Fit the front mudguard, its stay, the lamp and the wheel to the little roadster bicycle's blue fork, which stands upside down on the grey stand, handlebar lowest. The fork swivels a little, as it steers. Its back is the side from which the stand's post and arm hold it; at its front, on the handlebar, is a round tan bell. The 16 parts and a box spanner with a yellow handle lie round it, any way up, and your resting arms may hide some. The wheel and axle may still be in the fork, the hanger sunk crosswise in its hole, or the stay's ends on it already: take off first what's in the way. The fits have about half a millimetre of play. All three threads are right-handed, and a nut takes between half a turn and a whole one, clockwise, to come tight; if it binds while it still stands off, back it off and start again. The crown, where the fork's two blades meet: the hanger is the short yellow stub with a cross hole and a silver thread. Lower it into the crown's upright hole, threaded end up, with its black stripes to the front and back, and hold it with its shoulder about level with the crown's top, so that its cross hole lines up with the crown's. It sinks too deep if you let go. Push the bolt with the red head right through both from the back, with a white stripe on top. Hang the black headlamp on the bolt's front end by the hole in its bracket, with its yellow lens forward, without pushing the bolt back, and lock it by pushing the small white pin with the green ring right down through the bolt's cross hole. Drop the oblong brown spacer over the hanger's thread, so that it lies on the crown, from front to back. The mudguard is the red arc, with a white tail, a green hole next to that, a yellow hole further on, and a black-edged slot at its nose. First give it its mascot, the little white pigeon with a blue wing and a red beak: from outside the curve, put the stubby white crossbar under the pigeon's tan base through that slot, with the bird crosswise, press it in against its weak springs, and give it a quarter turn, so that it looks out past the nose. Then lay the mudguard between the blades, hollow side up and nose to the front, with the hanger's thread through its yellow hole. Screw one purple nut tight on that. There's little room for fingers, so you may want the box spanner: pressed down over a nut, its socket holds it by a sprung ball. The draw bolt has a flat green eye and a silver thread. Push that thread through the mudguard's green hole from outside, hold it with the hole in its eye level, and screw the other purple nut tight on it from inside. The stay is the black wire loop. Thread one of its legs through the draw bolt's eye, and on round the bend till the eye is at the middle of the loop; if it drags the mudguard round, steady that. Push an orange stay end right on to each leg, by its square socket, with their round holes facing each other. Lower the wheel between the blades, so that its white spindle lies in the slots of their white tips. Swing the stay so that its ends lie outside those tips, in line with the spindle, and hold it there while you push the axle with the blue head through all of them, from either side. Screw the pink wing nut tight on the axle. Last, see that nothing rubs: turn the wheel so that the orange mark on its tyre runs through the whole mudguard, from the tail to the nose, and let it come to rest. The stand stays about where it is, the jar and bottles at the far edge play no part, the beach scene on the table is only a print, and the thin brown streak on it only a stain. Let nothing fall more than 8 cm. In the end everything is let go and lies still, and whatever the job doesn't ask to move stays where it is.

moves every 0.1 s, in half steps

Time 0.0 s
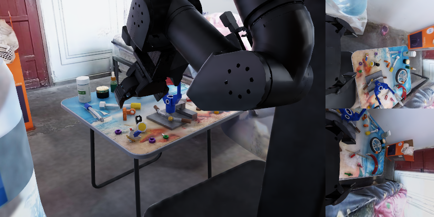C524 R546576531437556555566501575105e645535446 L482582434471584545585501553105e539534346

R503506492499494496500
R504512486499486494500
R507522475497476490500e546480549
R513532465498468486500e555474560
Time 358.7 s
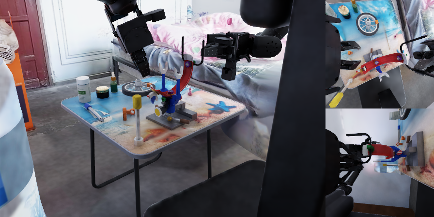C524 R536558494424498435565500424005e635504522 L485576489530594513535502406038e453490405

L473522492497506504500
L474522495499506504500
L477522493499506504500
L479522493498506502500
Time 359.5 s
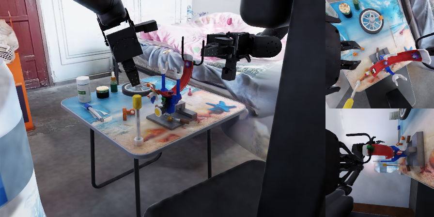C524 R536558494424498435565500424005e635504522 L477584487527596510527502404038e453492406

L481530491498506502500
L481530493497506504500
L483526494
L485526494500504502500
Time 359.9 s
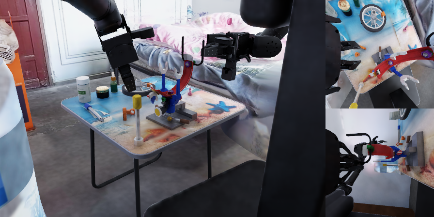C524 R536558494424498435565500424005e635504522 L474588487526596508524501403038e454493406

L485528494
L485528494498504502500e504502513
L487526494e504500513
L484522496499504504500
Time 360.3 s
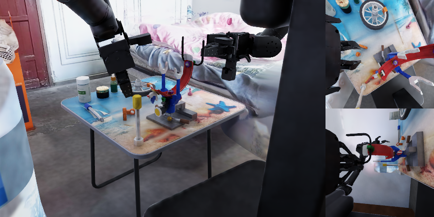C524 R536558494424498435565500424005e635504522 L471593486526596507522501402038e455494408

L486520496
L490520497
L491520495498502502500
L491518495
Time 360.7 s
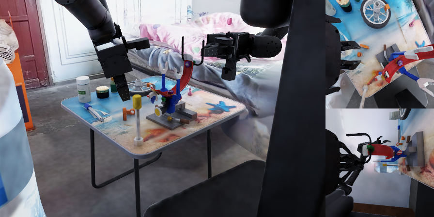C524 R536558494424498435565500424005e635504522 L469596486524597506520501402038e456495409

L495512495
L495512495500502502500
L494512497
L494512497
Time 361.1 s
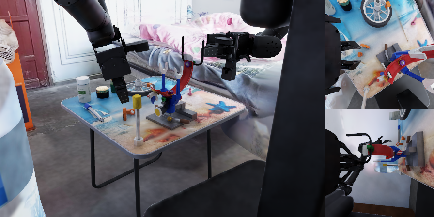C524 R536558494424498435565500424005e635504522 L468598485524597506519501402038e456496410

L494512497500502500500
L494512497
L494512497
L494510497498502502500
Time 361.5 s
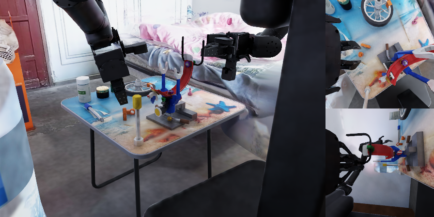C524 R536558494424498435565500424005e635504522 L467600485524597505518501402038e457497410

L497510496
L497510496
L497512496
L496510497
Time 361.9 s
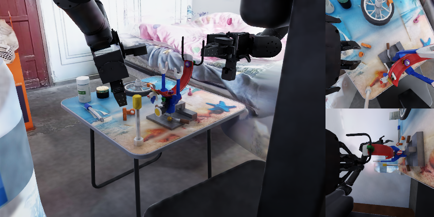C524 R536558494424498435565500424005e635504522 L466601485523597505518500402038e457497411

L496510497500502502500
L494510497
L496510497
L496508497
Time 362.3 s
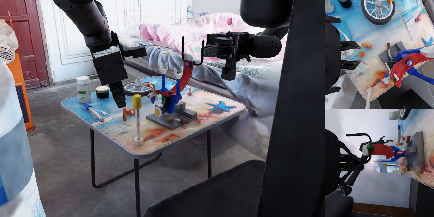C524 R536558494424498435565500424005e635504522 L465602485523597504517501401038e458498412

L498506498
L500504498
L500504498
L500504498
L500504498
L500504498
L500504498
hold
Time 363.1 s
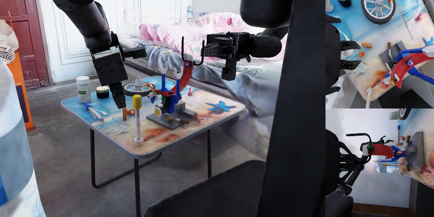C524 R536558494424498435565500424005e635504522 L465603485523597504517500401038e458499412

hold
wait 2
L502506500
L502512500
L504516501
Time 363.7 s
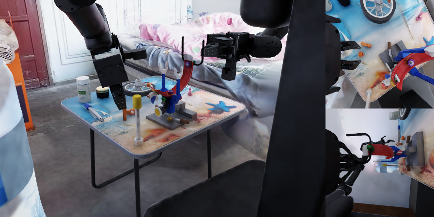C524 R536558494424498435565500424005e635504522 L466604485523597504517501401038e458499412

L502514500
L502512500500502500500
L500510500
L502508500
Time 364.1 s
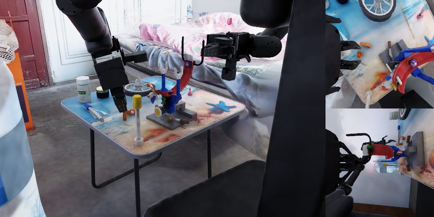C524 R536558494424498435565500424005e635504522 L466607485523597504516501401038e460501413

L502508500
L502508500
L500508500
L502508500
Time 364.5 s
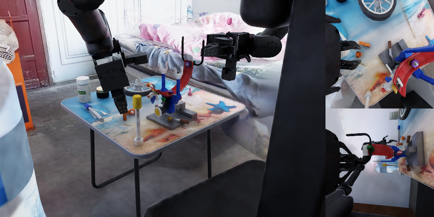C524 R536558494424498435565500424005e635504522 L466608485523597504516501401038e460502414

L502508500
L502508498
L500508500
L500506500
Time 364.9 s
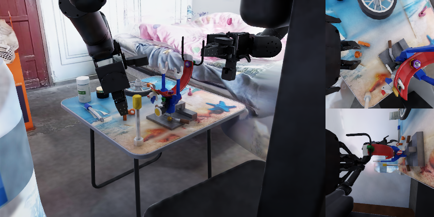C524 R536558494424498435565500424005e635504522 L467610485523597504516501401038e461503414

L500504500
L502506500
L502508500
L502508498
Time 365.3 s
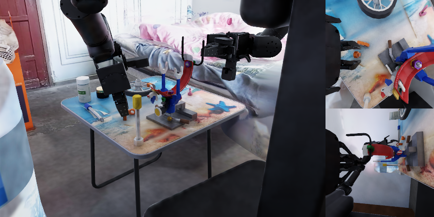C524 R536558494424498435565500424005e635504522 L467611485523597504516501401038e461503415

L500504498
hold
L500500502500500500462
L500500502500500500462
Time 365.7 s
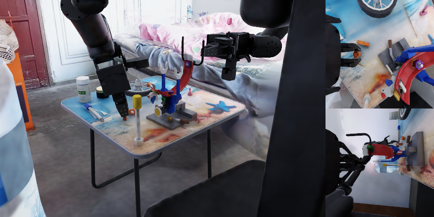C524 R536558494424498435565500424005e635504522 L467611485523597504516501401026e462503415

L500500500500500500474
L500500500500500500478
L500500500500500500478
L500500500500500500478
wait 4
L500488500
L500476500
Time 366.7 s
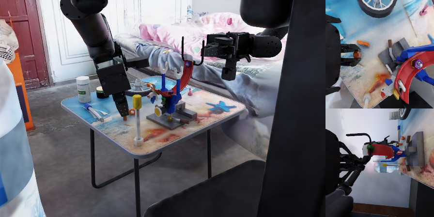C524 R536558494424498435565500424005e635504522 L467610485522597504516500401022e461502414

L510448503500504500490
L521426507500508500490
L541412512502516498490
L553408511502522498490
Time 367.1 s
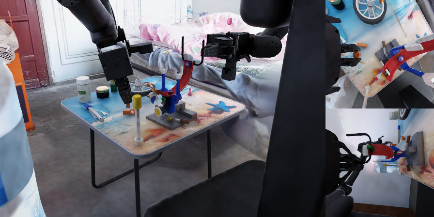C524 R536558494424498435565500424005e635504522 L471599485523597502511500401022e457496412

L557408510500524498490e483438506
L555406511500522500490e487436510
L551408509500522500490
L556408507502524500490
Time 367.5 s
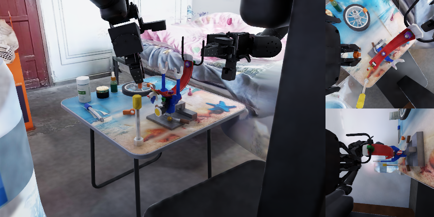C524 R536558494424498435565500424005e635504522 L483579487523597498493499400022e454484413

L553408509502522500490
L555406511500522498490
L555406511500524498490
L555406511502524500490e507438523
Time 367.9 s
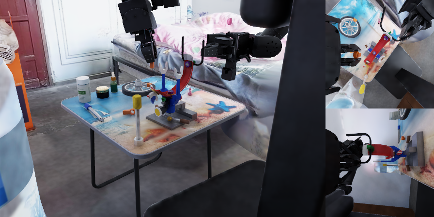C524 R536558494424498435565500424005e635504522 L494561488523597494477499403022e454476416

L563414510502526500490e512440530
L569422509500530500490
L556452505500524500490
L537472507502516500490
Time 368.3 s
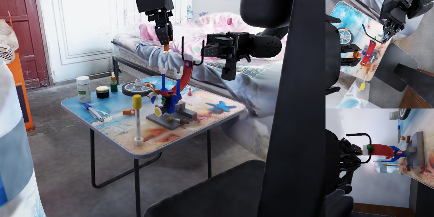C524 R536558494424498435565500424005e635504522 L505549490522597490461499408022e457468422

L526484503500510500490
L527482506500512498490
L528482504500512498490
L526484505500510500490
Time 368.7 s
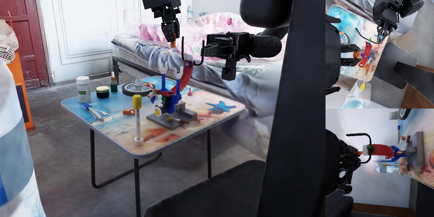C524 R536558494424498435565500424005e635504522 L511547490522597488454499411022e459467425

L522486505500508500490
L524488505500510500490
L526490503500510500490
L530490504500512500490
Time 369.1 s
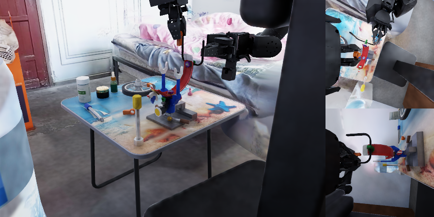C524 R536558494424498435565500424005e635504522 L516545491521597486447499415022e461467428

L527488506500512500490
L527488506500512500490
L527490506502512500490
L518492504502508500490
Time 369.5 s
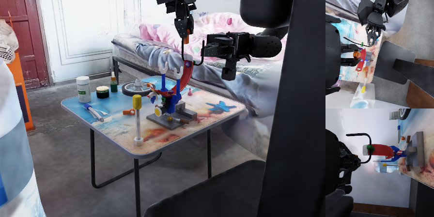C524 R536558494424498435565500424005e635504522 L521544491520597485441499419022e464466431

L518492504500508500490
L520492505500508500490
L526490505500510498490
L522492503500510500490
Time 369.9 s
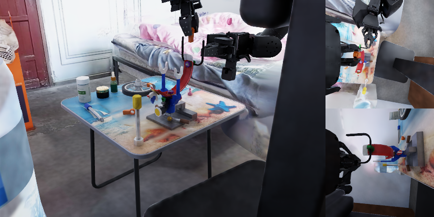C524 R536558494424498435565500424005e635504522 L525543492519597484436499423022e466466434

L522494503500508500490
L520494503500508500490
L516494504500506500490
L514494504500506500490
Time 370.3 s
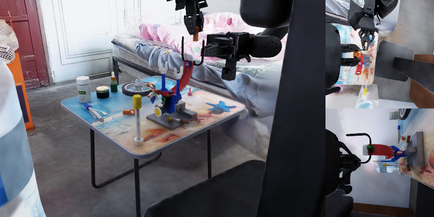C524 R536558494424498435565500424005e635504522 L529542493518597483432499427022e468466437

L512494502
L510496501500504498490e502516502
L510496501e502518502
L510496501500504498490
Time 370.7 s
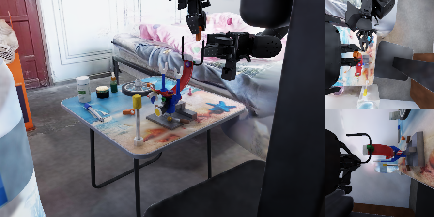C524 R536558494424498435565500424005e635504522 L531541493518597482430500429022e469468438

L510496503
L510496503500504500490
L508496501
L506496501500504500490
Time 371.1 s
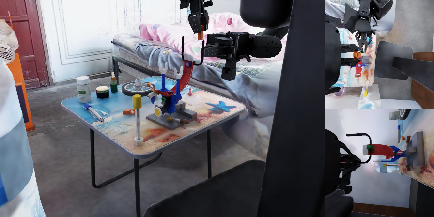C524 R536558494424498435565500424005e635504522 L533541493517597482428500431022e470468439

L508496501e503516504
L508496503e503518504
L510498501500502498490
L508496501500504500490
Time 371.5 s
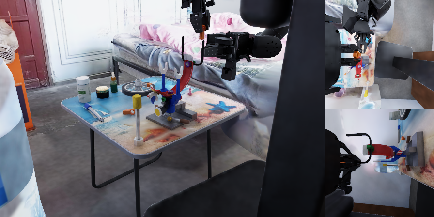C524 R536558494424498435565500424005e635504522 L534541493517597481426500432022e471471440

L508496501
L508496503500504500490
L508496503
L506496501
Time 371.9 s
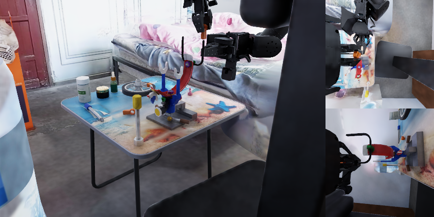C524 R536558494424498435565500424005e635504522 L536540494516597481425500434022e472471441

hold
Le500510500
Le500510500
hold
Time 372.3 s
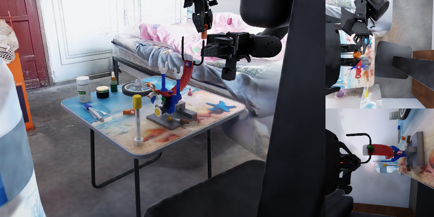C524 R536558494424498435565500424005e635504522 L536540494517597481425500434022e472472441

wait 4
L500502502
L499506504
L499506504
L500506502
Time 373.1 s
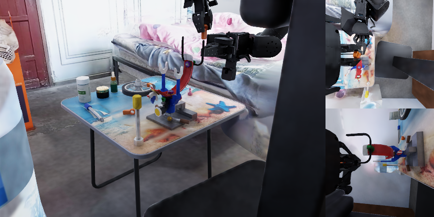C524 R536558494424498435565500424005e635504522 L536540494517597481425500434022e472472441

L500506502
L500506500
L498506502
L498506502
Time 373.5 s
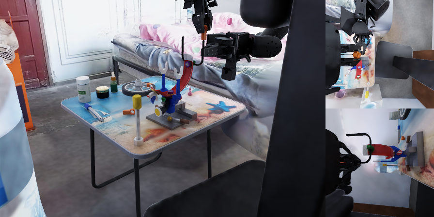C524 R536558494424498435565500424005e635504522 L536541494517597481425500434022e472473441

L500506502
L502504502
L502504500
L502504498
L501504496
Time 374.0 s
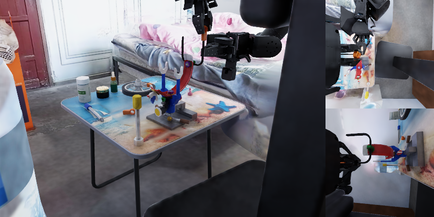C524 R536558494424498435565500424005e635504522 L536542494517597481425500434022e472473441

L501504496e498512498
L496504497e498514498
L498502500
L498502502
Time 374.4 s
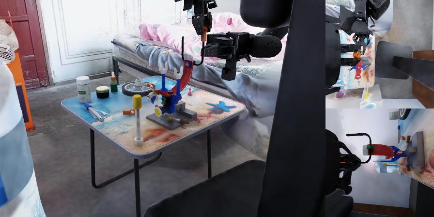C524 R536558494424498435565500424005e635504522 L536542494517597481425500434022e472475440

L497502504
L499504504
L502504502
L502506500
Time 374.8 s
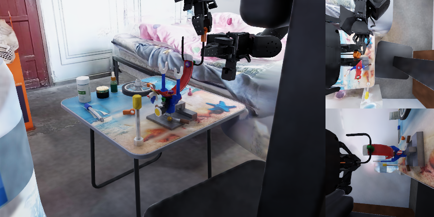C524 R536558494424498435565500424005e635504522 L536543494517597481425500434022e472475441

L500508500
L500506500
hold
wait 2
L500506500
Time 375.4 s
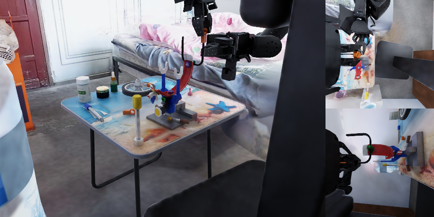C524 R536558494424498435565500424005e635504522 L536543494517597481425500434022e472475441

L500508500
L500508500
L500506500
L500506500
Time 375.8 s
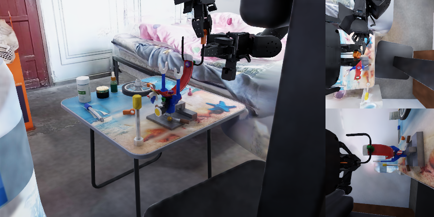C524 R536558494424498435565500424005e635504522 L536545494517597481425500434022e472476441

L500508500
L500510500
L500508500
L500506500
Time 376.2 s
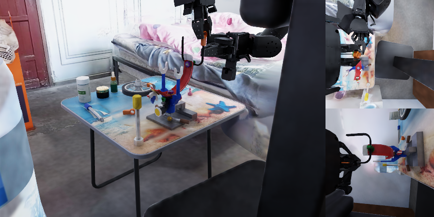C524 R536558494424498435565500424005e635504522 L536546494517597481425500434022e472476441

L500508500
L500510500
L500508500
hold
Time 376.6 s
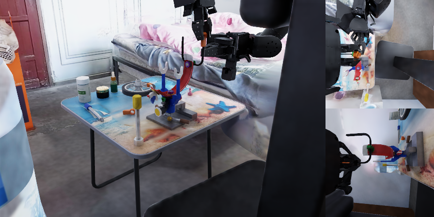C524 R536558494424498435565500424005e635504522 L536547494517597481425500434022e472477441

L500500500
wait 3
L500502500497500504490
L500502500493500507490
L500504498499500508490
L500504498507500509490
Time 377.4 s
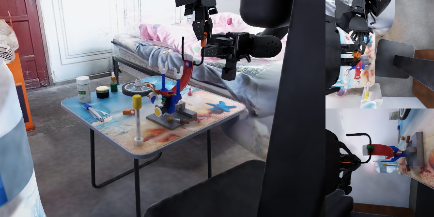C524 R536558494424498435565500424005e635504522 L536547494513597480425496434022e473476442

L501504496510502501490
L499506496511502495490
L497504496508500489490
L497504496502500486490
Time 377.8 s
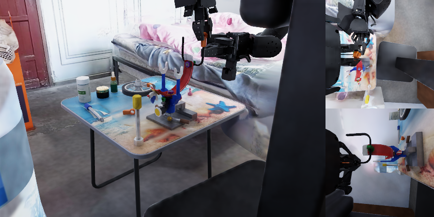C524 R536558494424498435565500424004e635504522 L536547494517598486425503434022e471476440

L498504498496500487490
L498504500489500490490e502528498
L498504500486500496490e511524508
L500504502486500500490
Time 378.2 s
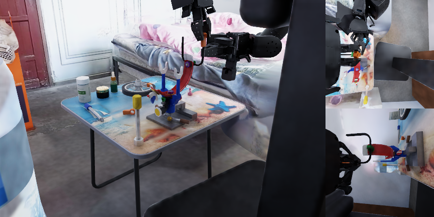C524 R536558494424498435565500424005e635504522 L536547494521595479425503434022e471479440

L500504500487500506490
L500504500490500511490
L500506500498500514490
L500506498504500515490
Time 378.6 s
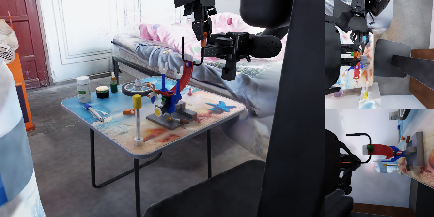C524 R536558494424498435565500424005e635504522 L536547494515596475425495434022e474479443

L501504496509500511490
L499504496513500506490
L496504497507500495490
L496504497500502488490
